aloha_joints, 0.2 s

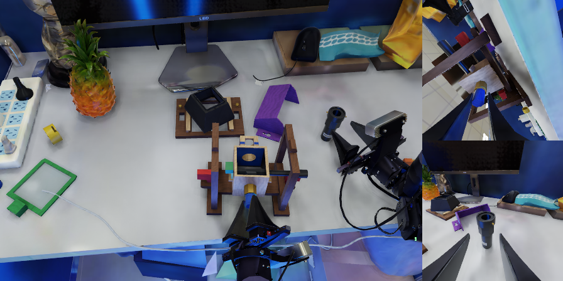R joints -28 127 33 91 -42 -2, 423 -396 63, 97 24 -8, 24 -97 0, 49. L joints -72 144 70 80 -53 128, 310 -146 69, 96 -29 1, 16 50 -85, 25. Camera 71 -12 607, 59 -15 -80, -25 -97 0
[-1.253, 2.520, 1.223, 1.393, -0.932, 2.234, 0.29, -0.486, 2.221, 0.578, 1.592, -0.730, -0.041, 0.56]

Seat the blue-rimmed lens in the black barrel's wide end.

[-1.253, 2.518, 1.221, 1.393, -0.931, 1.719, 0.28, -0.486, 2.221, 0.578, 1.592, -0.730, -0.041, 0.56]
